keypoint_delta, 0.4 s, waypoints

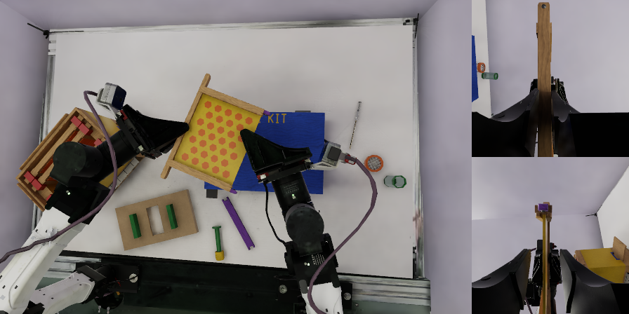R -47 561 66, -33 4 94, -4 100 -6, 35. L -179 556 90, 81 7 59, 4 -100 7, 14. Camera 896, -13 99 5, 99 13 0

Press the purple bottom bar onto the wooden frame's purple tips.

R513499464500504501500495501 L498499501499513500501486502
